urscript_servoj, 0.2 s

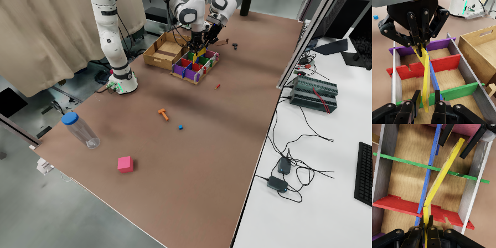R joints 48 11 2 -127 -1 137 -49, 345 -106 145, 0 -1 -100, 98 19 0, 7. L joints -16 22 -29 -123 -68 141 125, 365 15 155, -26 -71 -65, -94 34 0, 26. Camera 852 -1152 858, -30 50 -81, 88 48 -2
servoj([0.8439, 0.1885, 0.0305, -2.2149, -0.0164, 2.3975, -0.8583]) # right
rq_move(235) # right
servoj([-0.2792, 0.3827, -0.5041, -2.1470, -1.1841, 2.4692, 2.1821]) # left
rq_move(180) # left

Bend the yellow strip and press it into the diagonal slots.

servoj([0.8443, 0.1867, 0.0305, -2.2183, -0.0161, 2.4016, -0.8556]) # right
rq_move(255) # right
servoj([-0.2860, 0.4091, -0.5049, -2.1281, -1.2095, 2.4811, 2.1990]) # left
